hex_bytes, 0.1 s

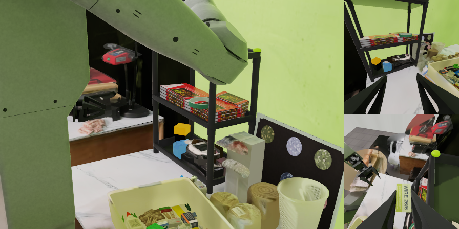R -44 251 1455, -56 61 56, 70 -1 72, 28. L -238 482 1406, 99 10 9, 9 0 -100, 58. Camera 743, 0 34 94, 100 0 0

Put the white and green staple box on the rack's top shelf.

87E92E8607BB7CD84FD078008008008008008005C0
